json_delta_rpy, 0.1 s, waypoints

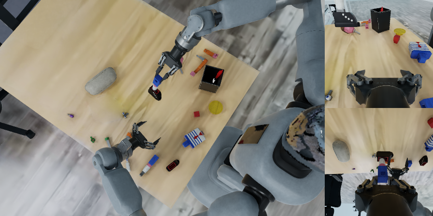R 489 -42 262, 15 70 -70, -98 17 -4, 28. L 412 121 44, -20 -78 -59, -97 26 0, 102. Camera 251 250 1356, 14 -18 -97, -82 -57 -1

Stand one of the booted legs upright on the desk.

{"right": {"position": {"x": -26.4, "y": 35.7, "z": 6.0}, "rotation": {"roll": -1.5, "pitch": 1.2, "yaw": -1.0}, "grip": 0.00}, "left": {"position": {"x": 1.0, "y": 0.5, "z": 1.3}, "rotation": {"roll": 0.1, "pitch": -0.2, "yaw": -0.1}}}
